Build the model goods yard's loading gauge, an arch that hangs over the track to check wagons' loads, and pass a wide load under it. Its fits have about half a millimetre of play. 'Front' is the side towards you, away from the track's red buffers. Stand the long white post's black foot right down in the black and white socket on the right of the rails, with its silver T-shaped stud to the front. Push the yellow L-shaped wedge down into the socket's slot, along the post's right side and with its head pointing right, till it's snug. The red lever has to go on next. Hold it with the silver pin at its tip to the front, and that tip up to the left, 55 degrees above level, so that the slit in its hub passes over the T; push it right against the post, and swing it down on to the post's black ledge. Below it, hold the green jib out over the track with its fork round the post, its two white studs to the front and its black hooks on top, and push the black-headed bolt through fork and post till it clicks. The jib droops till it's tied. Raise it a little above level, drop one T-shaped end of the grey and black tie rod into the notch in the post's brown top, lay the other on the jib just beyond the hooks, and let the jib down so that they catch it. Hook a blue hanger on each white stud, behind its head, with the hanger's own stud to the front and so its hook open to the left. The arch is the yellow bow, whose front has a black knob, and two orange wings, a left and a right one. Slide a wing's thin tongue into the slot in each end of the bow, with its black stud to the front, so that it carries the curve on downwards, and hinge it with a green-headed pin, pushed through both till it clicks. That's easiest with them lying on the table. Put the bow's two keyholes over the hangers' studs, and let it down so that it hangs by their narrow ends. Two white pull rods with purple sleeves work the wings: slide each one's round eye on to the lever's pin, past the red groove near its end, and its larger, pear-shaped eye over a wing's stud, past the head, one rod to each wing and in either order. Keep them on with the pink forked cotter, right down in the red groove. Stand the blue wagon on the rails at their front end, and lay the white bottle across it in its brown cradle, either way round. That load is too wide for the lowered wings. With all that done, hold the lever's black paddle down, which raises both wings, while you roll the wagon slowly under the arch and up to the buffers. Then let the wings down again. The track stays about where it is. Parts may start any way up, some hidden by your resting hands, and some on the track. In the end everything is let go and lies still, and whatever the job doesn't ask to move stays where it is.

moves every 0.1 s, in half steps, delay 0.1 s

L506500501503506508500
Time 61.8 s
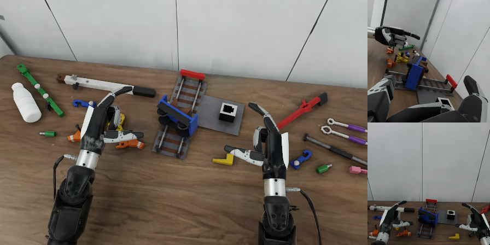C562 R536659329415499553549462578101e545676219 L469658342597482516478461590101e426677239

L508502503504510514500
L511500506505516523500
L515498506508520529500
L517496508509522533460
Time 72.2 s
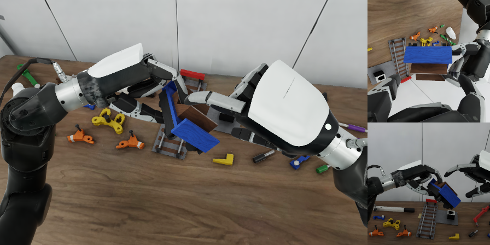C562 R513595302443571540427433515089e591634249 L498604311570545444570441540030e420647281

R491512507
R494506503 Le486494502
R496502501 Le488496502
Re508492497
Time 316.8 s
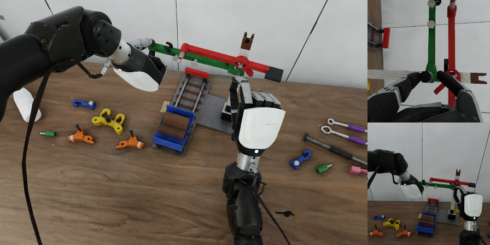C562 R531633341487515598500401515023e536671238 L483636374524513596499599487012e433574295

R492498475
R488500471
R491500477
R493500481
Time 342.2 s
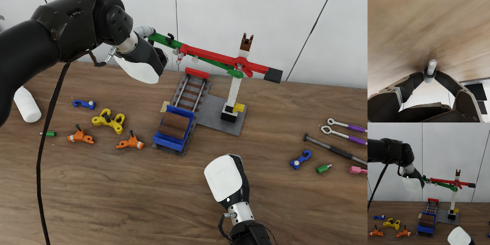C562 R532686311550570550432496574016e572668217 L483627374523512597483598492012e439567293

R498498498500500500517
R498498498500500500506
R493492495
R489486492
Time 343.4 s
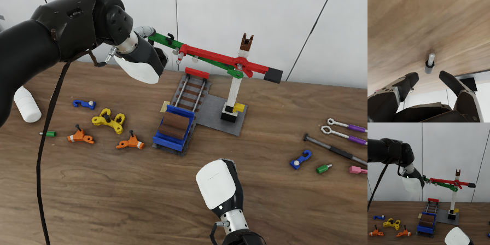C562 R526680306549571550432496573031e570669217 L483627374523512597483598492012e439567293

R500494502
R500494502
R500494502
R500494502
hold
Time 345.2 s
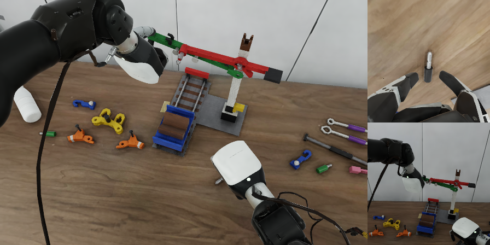C562 R527677307507598516434492575031e577662227 L483627374523512597483598492012e439567293

R523488517477504525500
R523488517477504525500
R525490517477506525500
R525490517477506525500
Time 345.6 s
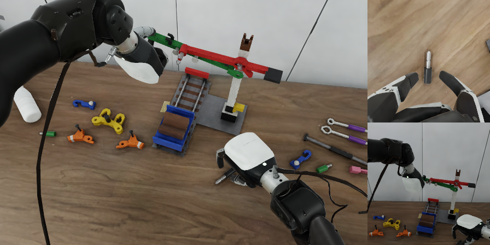C562 R529676309489599501436492576031e580659230 L483627374523512597483598492012e439567293

R523490517478504527500
R520490515478504527500
R520492515477504525500
R518504514479504523500
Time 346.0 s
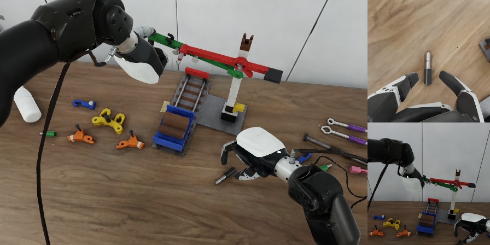C562 R531675310469594485438492578031e581657233 L483627374523512597483598492012e439567293

R518514514482504519500
R513512508489504510500
R507512505495502505500e510490503
R501510504e510492501
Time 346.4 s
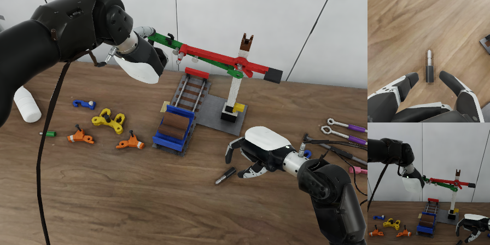C562 R533677312458588476440493580031e582655235 L483627374523512597483598492012e439567293

R505516503
R507516503498502502500
R504512501
R504508501
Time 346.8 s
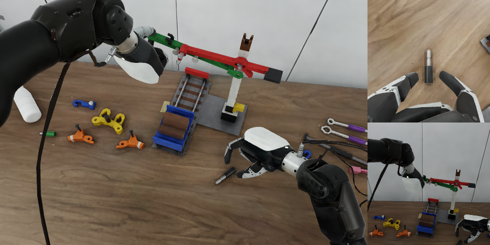C562 R534679312458588476440494580031e582655235 L483627374523512597483598492012e439567293

hold
hold
hold
hold
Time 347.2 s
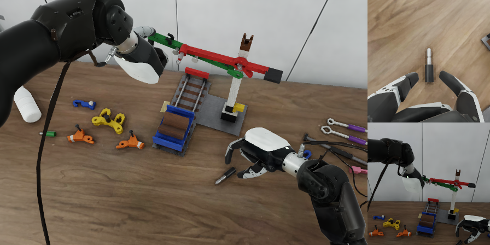C562 R534680312458587476440494580031e582655235 L483627374523512597483598492012e439567293

hold
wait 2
R500514502
R500528502500502500500
R500536500
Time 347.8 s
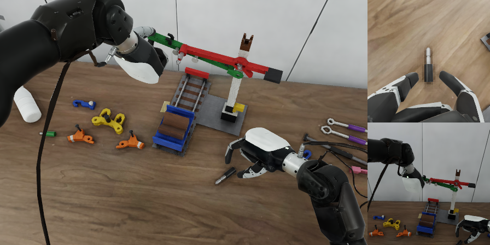C562 R534682313457587477441493580031e582656234 L483627374523512597483598492012e439567293

R500538498498504500500
R500530498
R500524498e508494499
R500514500498500498483e512488502
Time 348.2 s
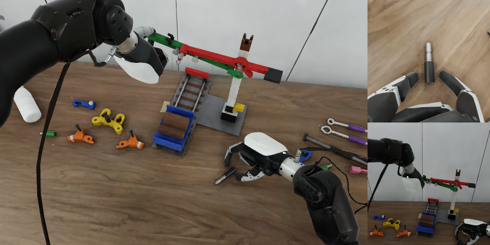C562 R534688313456587477442492581031e581657233 L483627374523512597483598492012e439567293

R504508501497500496483
R504506501498500498477
R504502501500500498485
R504502501500500498490
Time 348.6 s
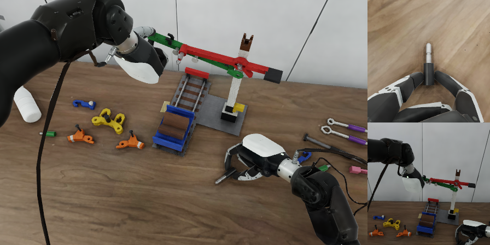C562 R533688313456587476442493581014e582656233 L483627374523512597483598492012e439567293

R504504501500502498490
R504502501500502498490e514488502
Re517486504
R502494498
R500484498
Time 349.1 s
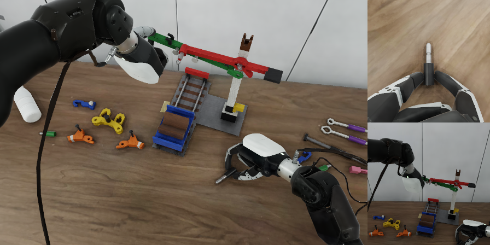C562 R534688313457587476442493581014e584654233 L483627374523512597483598492012e439567293

R497466494
R497452490
R496446488
R496448486
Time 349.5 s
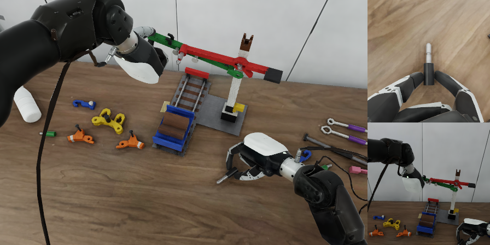C562 R534682311457587476442495582014e586653233 L483627374523512597483598492012e439567293

R497468492
R497486496
R498496498
hold
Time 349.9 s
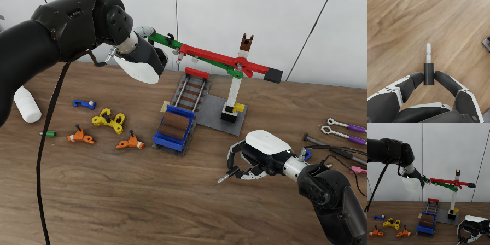C562 R534678310458588477442494581014e587652232 L483627374523512597483598492012e439567293

hold
R498496498
hold
hold
hold
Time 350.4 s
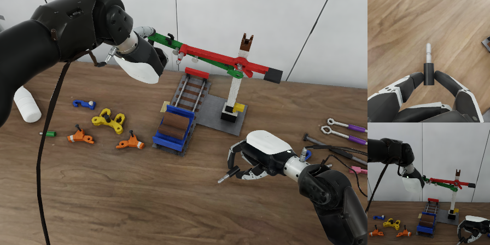C562 R534678310457587476442494582014e588652232 L483627374523512597483598492012e439567293

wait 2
R501494492507498495490
R504490485515496490490
R504486473524494484490
R507486465527494480490
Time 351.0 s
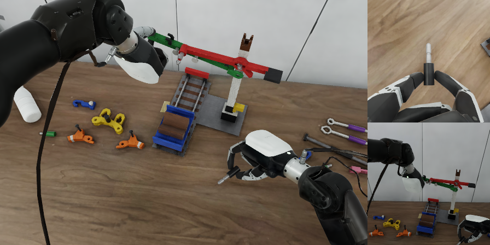C562 R534675308464592484440490579014e589651229 L483627374523512597483598492012e439567293

R506484459527492480491
R508482458529492480491
R508484458529492478491
R506484457527492478491
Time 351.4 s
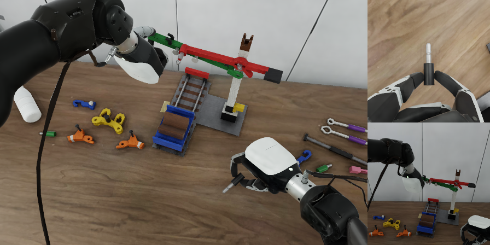C562 R535672302477597501435484574014e593651222 L483627374523512597483598492012e439567293

R506482461529492480491
R509480462529492480491
R509482466527492480491
R510482472527492478491
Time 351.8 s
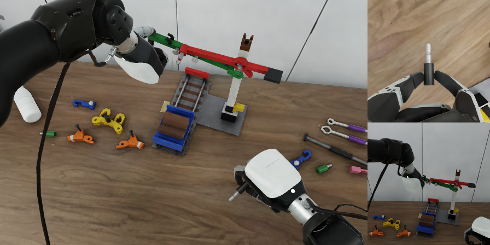C562 R537667296492597521429480567014e596650213 L483627374523512597483598492012e439567293

R508482475529492478491
R509482477529492480491
R508484475527490480491
R511486476527492478491
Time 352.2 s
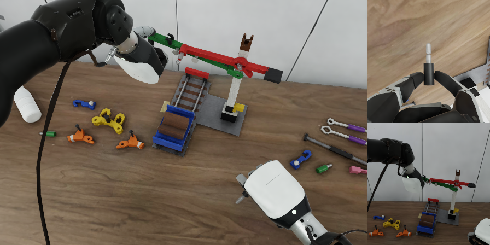C562 R539662293506591542422478559014e598649206 L483627374523512597483598492012e439567293

R511484478527492478491
R509484478527492480491
R511484478527492478491
R513488476525492478491e510482458
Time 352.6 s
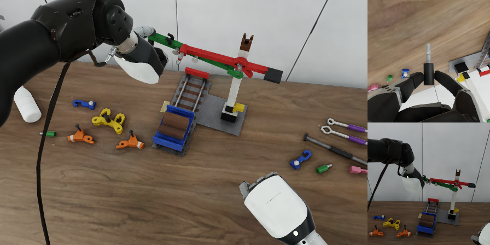C562 R541657290517577561416479550014e599648199 L483627374523512597483598492012e439567293

R513488478525492478491e512478458
R511490478525494478491
R511488478525494480491
R511488478525492480491
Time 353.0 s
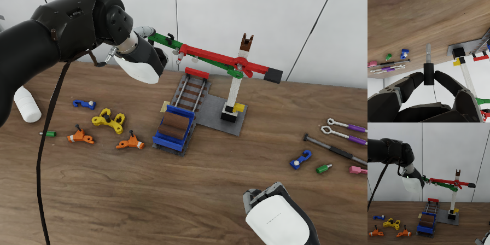C562 R543653286525557578410485540014e600645190 L483627374523512597483598492012e439567293

R513488480527494480491
R516488482527496480491
R518492481525496480491
R518490481525496478491
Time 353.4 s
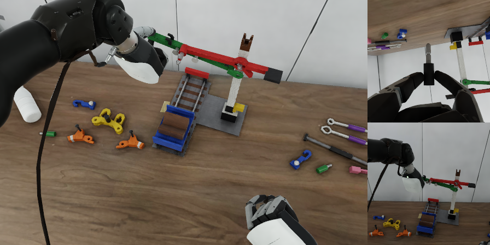C562 R544648282527534590406491532014e599643183 L483627374523512597483598492012e439567293

R520490483525496478491
R518488485525494478491
R520488487527496478491
R521488489527496478491
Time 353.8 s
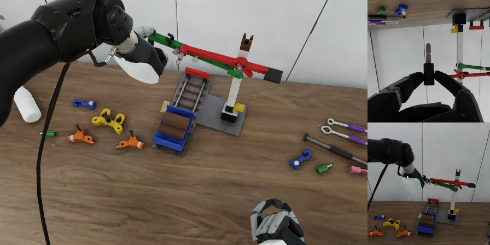C562 R546645279527513595404499527014e599642178 L483627374523512597483598492012e439567293

R519488493527496480491
R520488497527496478491e471528480
R523486503527496478491e463538485
R525484508529498480491
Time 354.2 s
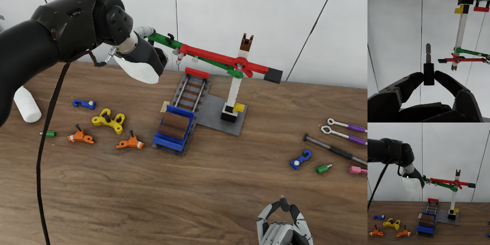C562 R548641277520487597403511522014e596643175 L483627374523512597483598492012e439567293

R528482510529498480491
R524482511529496480491
R522480511531496479491e468542517
R520482511529496480491e444568520
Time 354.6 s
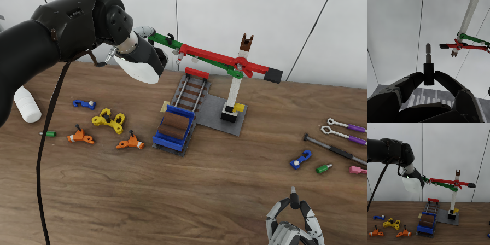C562 R552639277514467593404519521014e593647176 L483627374523512597483598492012e439567293

R522482511526500484491
R522480511525500488491
R515488508513502494491e465538521
R511492508506504499491
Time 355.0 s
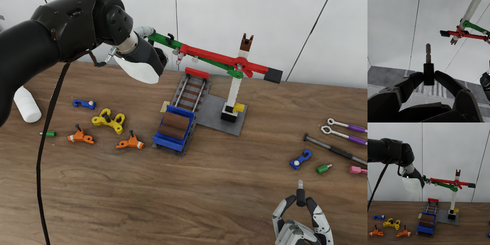C562 R554636278506452587406527521014e585657180 L483627374523512597483598492012e439567293

R507498505
hold
R502504502
R502504502
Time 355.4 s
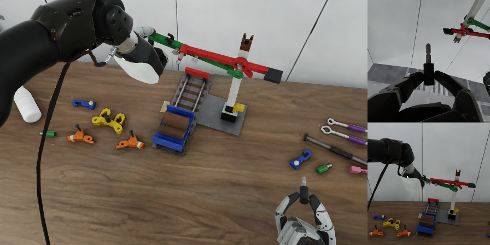C562 R555635279506450586406526522014e583659181 L483627374523512597483598492012e439567293

hold
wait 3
R492490511499498492491 L500502500
R485480522497496482491 L502504500500500498491
R475464536498490472491 L502508498499502496491
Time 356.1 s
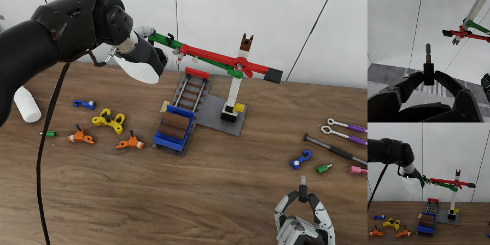C562 R554636280504451587407530521014e585658183 L483627374523512597483598492012e439567293

R470454545499488466491 L502510498497502496491
R467456549501488464491 L500510500497500496491
R465458550502488461491 L502510500497500494491
R463468550500488462491e567424585 L502512498497500494491
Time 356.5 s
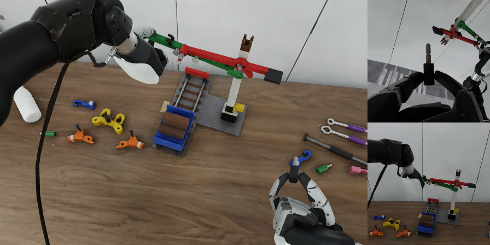C562 R549630289488455588415551515014e595651195 L483628374523512597484598492012e439567293

R461476550500486462491e567410587 L504512497497502494491
R465486552500486460491 L502510500497502494491
R465488552500488460491 L502510500497500494491
R469490553498488456491 L502512498497500494491
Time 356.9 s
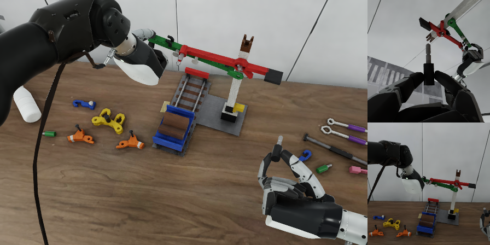C562 R542628298470461587429570507014e606635211 L483630374524513596487599490012e438568293

R469490553500488456491 L502512498497500494491
R470484557502488457491e508370598 L500510500497500494491
R470482555502488457491 L500508500497500494491
R470482557502490457491 L500510498497500494491
